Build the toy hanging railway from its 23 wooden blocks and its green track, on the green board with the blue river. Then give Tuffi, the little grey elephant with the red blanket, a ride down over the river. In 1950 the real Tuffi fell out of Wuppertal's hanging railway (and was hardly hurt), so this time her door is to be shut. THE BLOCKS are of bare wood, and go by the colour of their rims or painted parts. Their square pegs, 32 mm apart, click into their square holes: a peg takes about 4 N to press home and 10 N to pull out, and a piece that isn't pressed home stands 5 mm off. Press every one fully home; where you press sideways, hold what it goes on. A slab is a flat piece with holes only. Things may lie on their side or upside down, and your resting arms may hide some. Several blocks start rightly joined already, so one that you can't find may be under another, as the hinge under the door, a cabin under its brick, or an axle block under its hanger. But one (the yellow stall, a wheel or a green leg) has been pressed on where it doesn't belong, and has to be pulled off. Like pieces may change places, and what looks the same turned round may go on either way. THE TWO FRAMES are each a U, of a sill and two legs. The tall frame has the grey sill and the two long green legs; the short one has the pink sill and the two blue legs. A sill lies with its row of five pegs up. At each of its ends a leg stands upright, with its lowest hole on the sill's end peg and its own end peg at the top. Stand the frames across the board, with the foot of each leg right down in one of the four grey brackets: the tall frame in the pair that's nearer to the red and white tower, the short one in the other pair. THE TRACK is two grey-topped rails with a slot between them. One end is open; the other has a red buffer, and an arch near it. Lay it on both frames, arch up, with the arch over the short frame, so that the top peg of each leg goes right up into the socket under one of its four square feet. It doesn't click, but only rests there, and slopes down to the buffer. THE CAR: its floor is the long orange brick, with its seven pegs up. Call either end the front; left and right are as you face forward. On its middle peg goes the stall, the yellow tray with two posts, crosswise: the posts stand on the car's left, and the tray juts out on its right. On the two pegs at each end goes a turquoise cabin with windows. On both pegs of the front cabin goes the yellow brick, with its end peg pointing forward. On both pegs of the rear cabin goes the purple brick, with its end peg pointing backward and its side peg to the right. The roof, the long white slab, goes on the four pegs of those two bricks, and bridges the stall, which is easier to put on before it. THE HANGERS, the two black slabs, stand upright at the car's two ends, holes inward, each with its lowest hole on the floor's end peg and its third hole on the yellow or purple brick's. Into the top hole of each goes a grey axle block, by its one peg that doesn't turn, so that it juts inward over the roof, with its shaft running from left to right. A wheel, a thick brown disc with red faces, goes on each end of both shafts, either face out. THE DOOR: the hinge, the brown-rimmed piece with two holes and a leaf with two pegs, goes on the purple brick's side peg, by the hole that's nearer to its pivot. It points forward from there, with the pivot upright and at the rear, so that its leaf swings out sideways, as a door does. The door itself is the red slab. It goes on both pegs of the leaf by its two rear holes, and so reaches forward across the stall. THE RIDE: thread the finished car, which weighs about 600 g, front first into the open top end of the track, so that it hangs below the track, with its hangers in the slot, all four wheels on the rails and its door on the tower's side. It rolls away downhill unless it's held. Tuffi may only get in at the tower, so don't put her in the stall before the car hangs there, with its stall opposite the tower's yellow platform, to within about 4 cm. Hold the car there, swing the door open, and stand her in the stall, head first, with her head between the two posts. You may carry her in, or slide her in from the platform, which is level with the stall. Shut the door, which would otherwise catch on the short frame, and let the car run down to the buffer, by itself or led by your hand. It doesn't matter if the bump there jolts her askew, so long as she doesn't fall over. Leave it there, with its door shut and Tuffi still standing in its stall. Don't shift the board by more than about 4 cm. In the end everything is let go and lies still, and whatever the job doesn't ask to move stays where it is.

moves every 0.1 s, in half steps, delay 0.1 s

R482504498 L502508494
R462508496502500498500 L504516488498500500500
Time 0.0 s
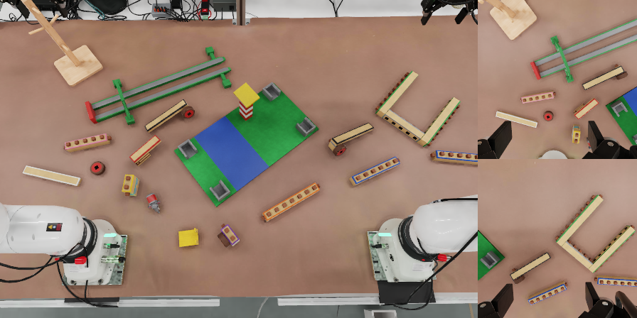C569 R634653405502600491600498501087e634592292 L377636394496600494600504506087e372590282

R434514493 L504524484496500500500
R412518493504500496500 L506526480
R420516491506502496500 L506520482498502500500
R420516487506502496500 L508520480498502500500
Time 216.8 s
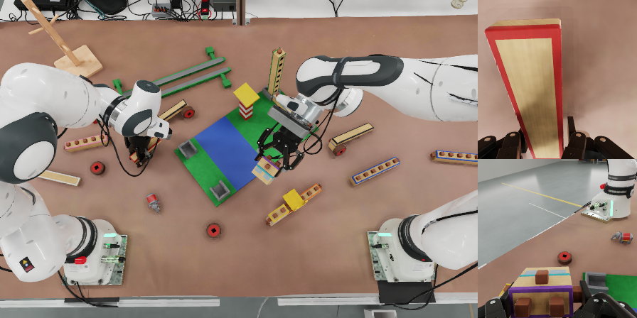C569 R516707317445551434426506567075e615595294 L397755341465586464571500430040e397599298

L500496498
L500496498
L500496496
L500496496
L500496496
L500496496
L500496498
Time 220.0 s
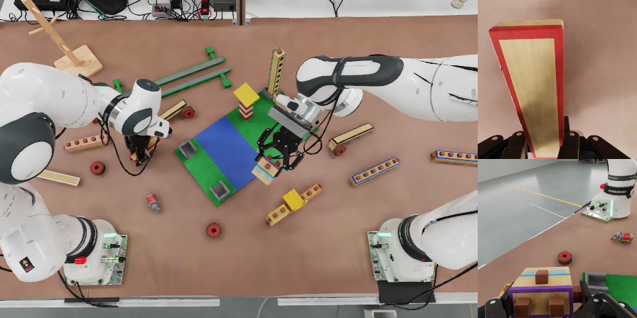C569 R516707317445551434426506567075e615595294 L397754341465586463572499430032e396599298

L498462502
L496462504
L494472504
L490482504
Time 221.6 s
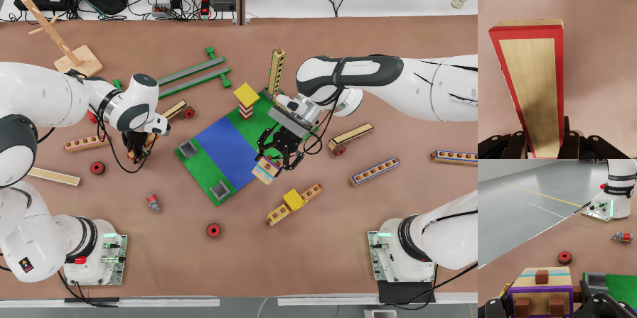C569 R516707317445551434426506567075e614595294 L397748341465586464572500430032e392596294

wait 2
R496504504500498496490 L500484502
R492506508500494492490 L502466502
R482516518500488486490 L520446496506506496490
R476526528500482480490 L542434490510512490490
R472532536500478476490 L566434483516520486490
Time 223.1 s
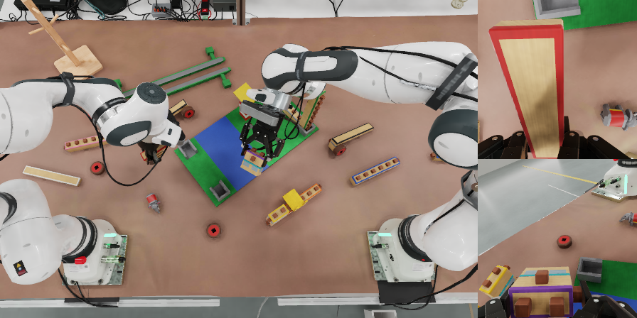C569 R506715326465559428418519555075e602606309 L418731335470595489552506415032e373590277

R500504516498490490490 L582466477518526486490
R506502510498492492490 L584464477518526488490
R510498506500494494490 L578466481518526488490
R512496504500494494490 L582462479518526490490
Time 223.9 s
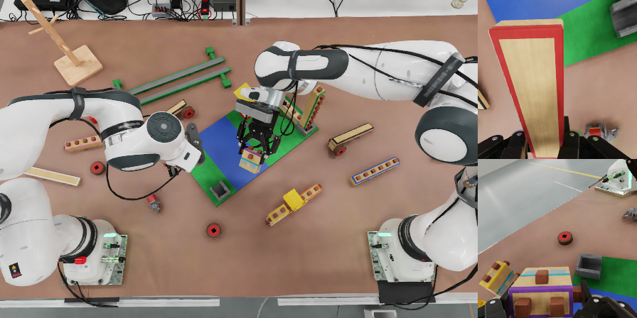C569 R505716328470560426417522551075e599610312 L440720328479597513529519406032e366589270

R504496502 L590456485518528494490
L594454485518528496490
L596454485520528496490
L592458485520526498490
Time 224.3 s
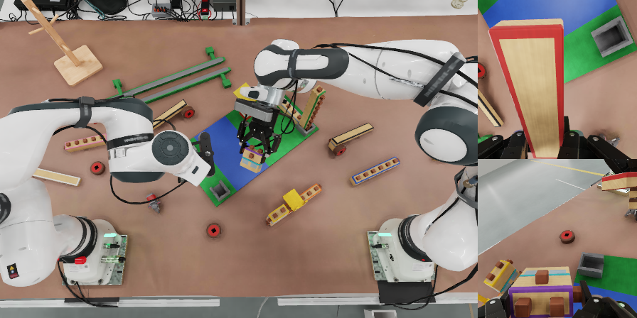C569 R506715328472561426417523551075e599610312 L451714325485596525516527405032e365589268

L596458485520526500490
L598460485520528500490
L594464487518526502490
L596468489520526506490
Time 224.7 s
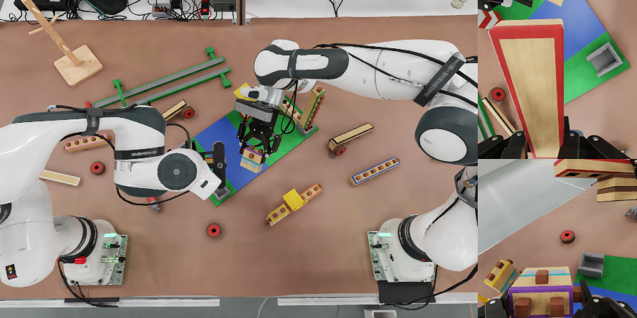C569 R506715328472561426417523551075e599610312 L463707323492593537504537407032e366589267

L600470489522526508490
L598478491520522510490
L604480493520524510490
L610482497522524512490
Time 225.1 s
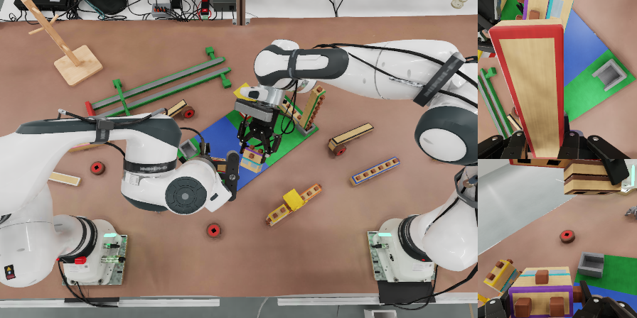C569 R506716328472561426417523551075e599610312 L474700321497587548492548413032e369589267

L600488501520522512490
L602498507520520514490
L598506511518518514490
L590512513516516514490
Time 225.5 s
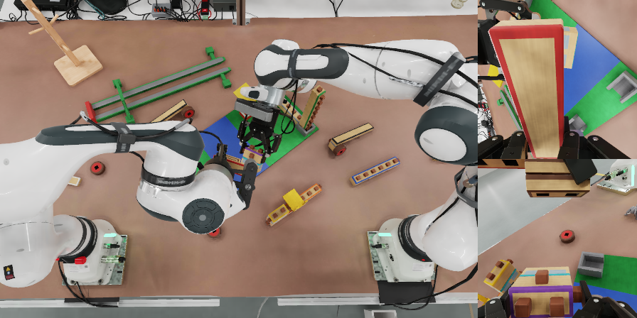C569 R506716328472561426417523551075e599610312 L485694322500581559480558421032e376589267

L578528513510510512490
L566538513504506510490
L556544513502504508490
L548542510500502506490
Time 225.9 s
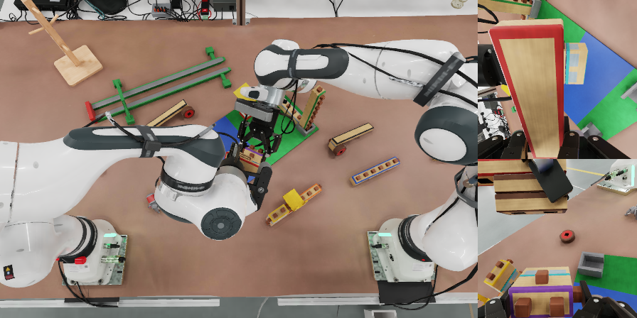C569 R506716328472561426417523551075e599610312 L493695325501577564474562426032e384590269

L540536508
L536534508
L534534508
L534536510
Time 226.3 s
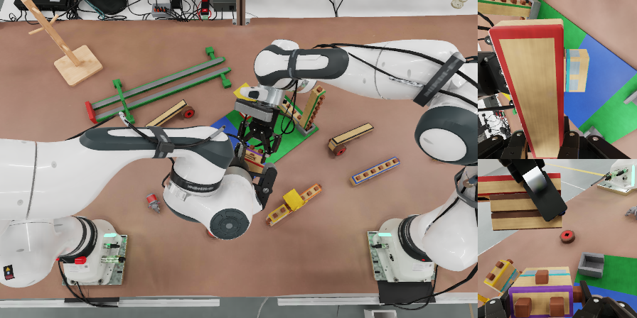C569 R506716328472561426417523551075e599610312 L495697326500576565473562426032e388591270

L536540512
L536540510
L534538508
L532534504
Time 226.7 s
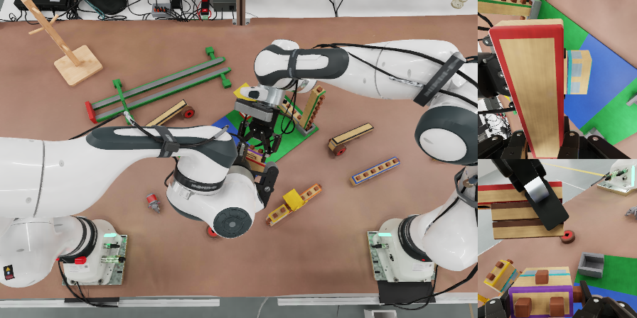C569 R506715328472561426417523551075e599610312 L496698327499576565473563427032e390591271

L532530502
L530528500
L530528500
L526528502
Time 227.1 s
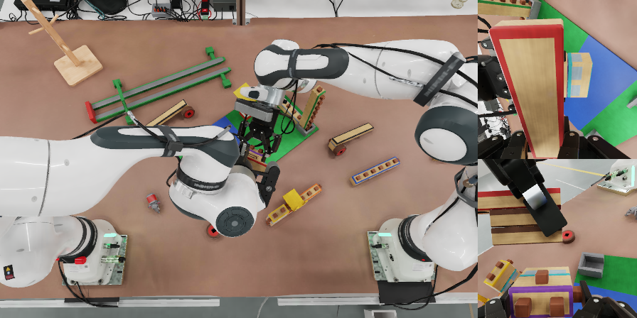C569 R506715328472561426417523551075e599610312 L497699327500576565473562427032e392592271

L518524500
L510516500
L504506498
L498496496
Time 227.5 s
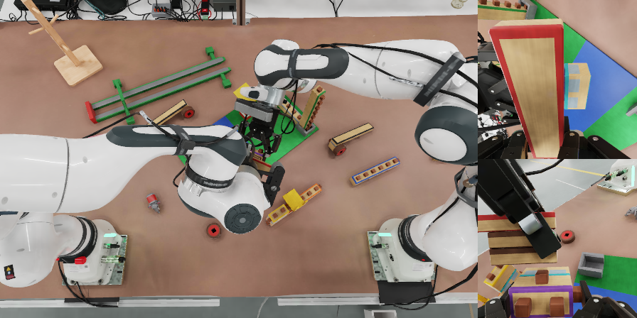C569 R506715328472561426417523551075e599610312 L500703328499577564473561426032e396593273

L496490496
L494490498
L492490500
L490492500
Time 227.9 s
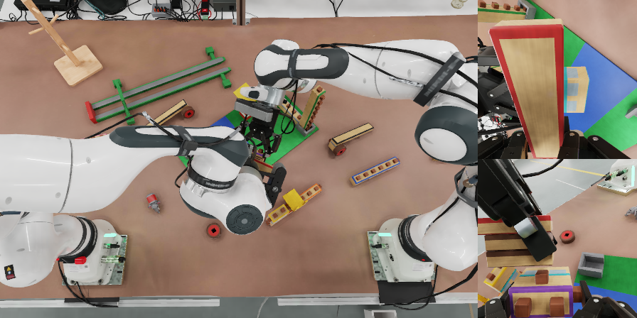C569 R506715328472561426417523551075e599610312 L501703327499577563472561426032e397593273

L490492500
L490494500
L490496498
L488498498
L490502498
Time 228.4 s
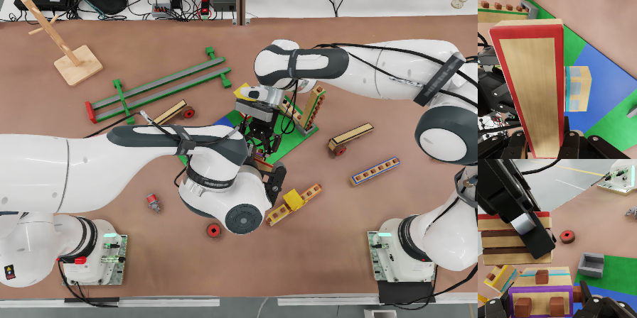C569 R506715328472561426417523551075e599610312 L501702328500577564472561426032e396593273

L492502498
L496502498
hold
hold
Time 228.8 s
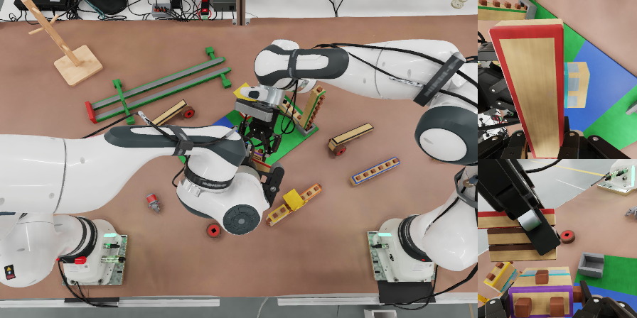C569 R506715328472561426417523551075e599610312 L500703327499577564472561426032e395593272

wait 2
L504504500
L506506502
L510510504
L512514506
L514516508
L514518508
L514520510
L516520510
L516518510
L516518508
L516516508
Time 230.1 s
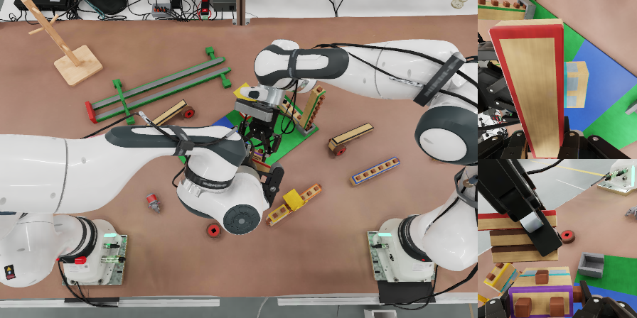C569 R506715328472561426417523551075e599610312 L499703328499577564472561426032e396593273

L518516508
L518514508
L518510508
L514506506
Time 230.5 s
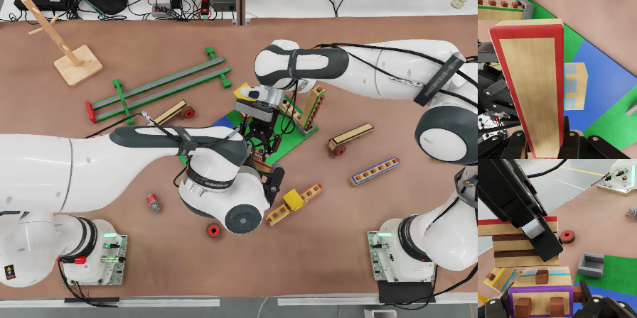C569 R506715328472561426417523551075e599610312 L500705328499577564471561426032e397593273

L508502504
hold
L500496498
L498496498
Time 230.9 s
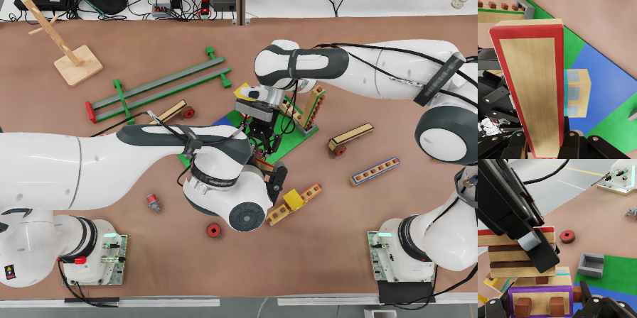C569 R506715328472561426417523551075e599610312 L502706329499577564472561426032e399594274

L496496498
L496496496
L496496496
L496496496
L496496496
L496496496
L496496498
L496496498502502500490
L494498498
L494500498
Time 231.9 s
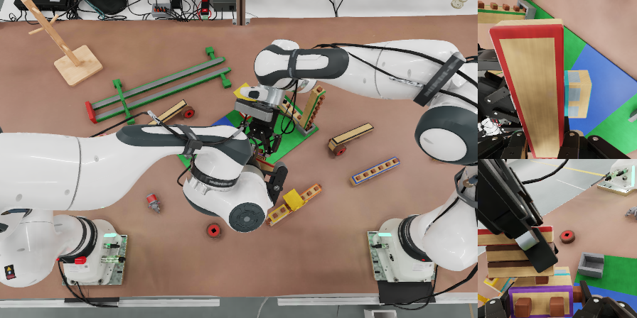C569 R506715328472561426417523551075e599610312 L502705329500577564472561426032e399594274

L494502500
L494504502
L496504502
L500504502
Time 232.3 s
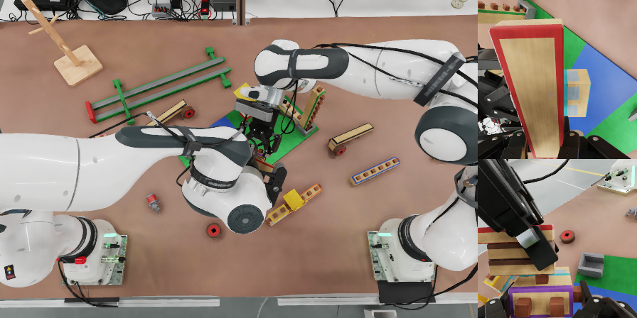C569 R506715328472561426417523551075e599610312 L502705329500577564471561426032e398594273

L502504504
L502504504
L502504504
L504506504
L504506504
L506508506
L506510506
L508512506
L508514506
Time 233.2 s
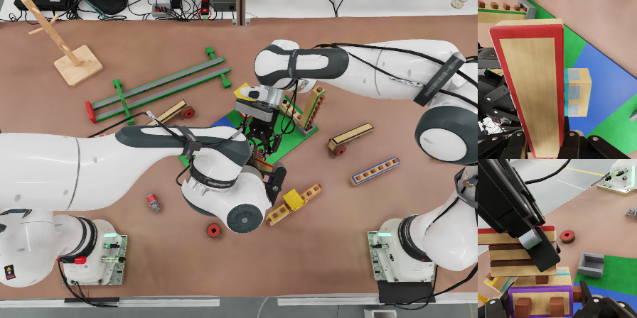C569 R506715328472561426417523551075e599610312 L502705329500576564472562427032e398594274

L510514504
L510514504
L510514504
L510514502
L508514502
L508512502
L508510502
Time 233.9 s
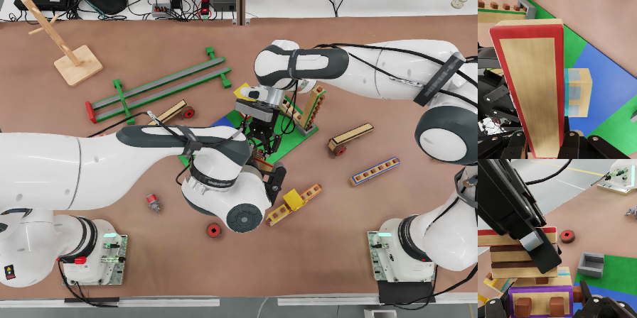C569 R506716328472561426417523551075e599610312 L502706329500576564472562427032e399594274

L508508504
R498496500 L508506504
R498494500 L508504504
R496494498 L506504502
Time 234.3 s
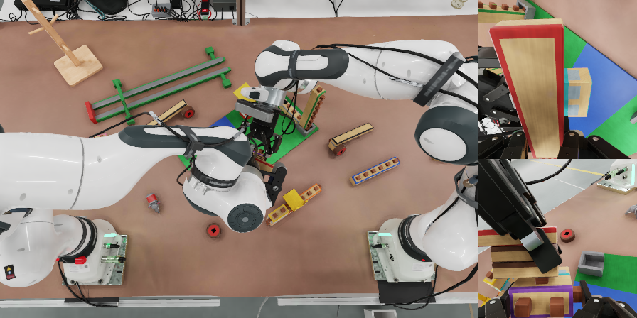C569 R507716328472561426417523551075e599610312 L502707330500577564472562427032e399594274

R494492498 L504504502
R494492496 L504502500
R494492496
R494492496
R494492496
R494492496
R494492496
R494492496
R494492496
R494492496
R494492496
R494492496 L498494496
R494492496 L494488490
R494492496 L492484488
R494492496 L490480486
R494492496 L490480486
R494494496 L490482486
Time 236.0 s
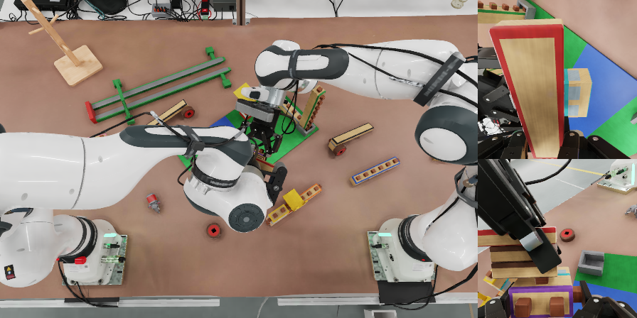C569 R507716328472561426417523551075e599610312 L502707329500576565471562427032e400594274

R498496496 L490484490
R504506502 L492486490
R508510504 L494488492
R508510504 L494488492
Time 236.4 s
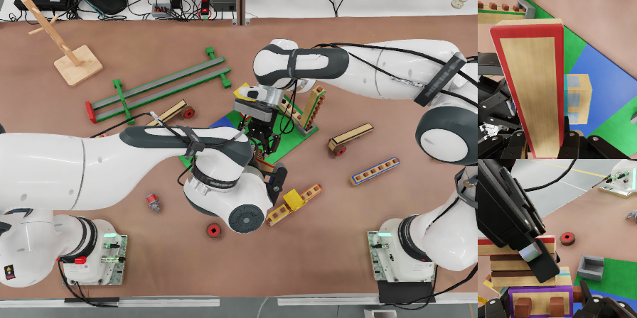C569 R505714327472561426416522550075e599610312 L502707329500576565471562427032e400594274

R508510504 L496490494
R508510504 L496490494
R506510504 L496492494
R506510504 L496492494
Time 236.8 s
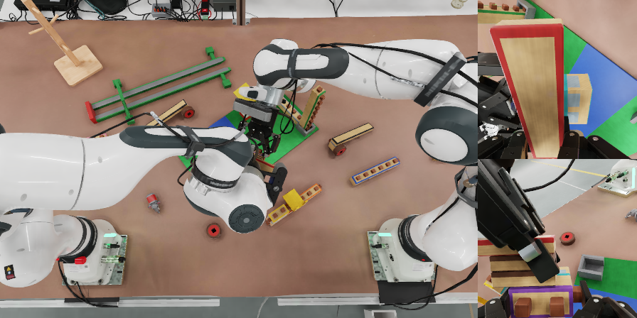C569 R505714327472561426417523550075e599610312 L502707329500576565471562427032e400594274

R506508504 L498492494
R502506502 L496494496
L496496496
L496496496
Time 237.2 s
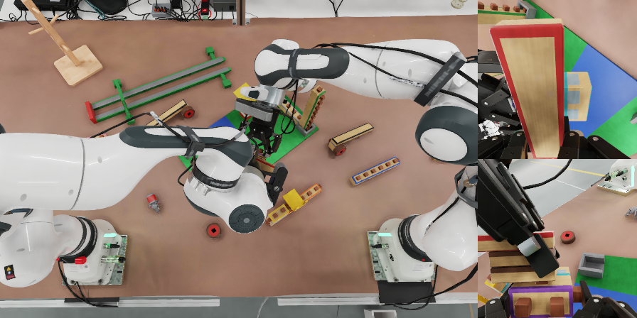C569 R506715328472560426417524551075e599610312 L503706329500576565471562427032e400594274

L496498498
L498500498
L498502498
L500504500
L502506502
L502508502
L502506502
L502506502
L502506502
L502506504
L502506504
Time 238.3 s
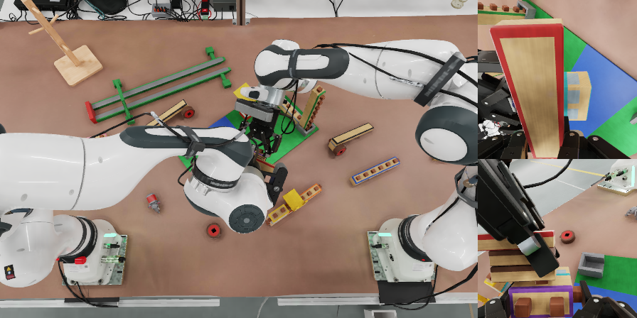C569 R506716328472561426417523551075e599610312 L503707329500576564471562427032e400594274

L502504504
L502504504
L502502504
hold
hold
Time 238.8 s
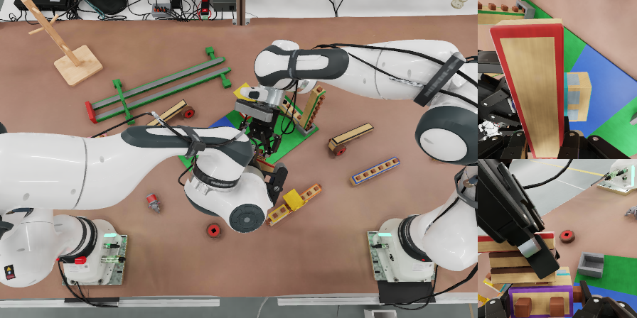C569 R506716328472561426417523551075e599610312 L503707330500577564471562427032e400595274

L504502502
L504504504
R496494496 L508508506
R494490494 L510512508
R492484490 L512516510
R488480488 L514518510
R488478488 L512518510500500498490
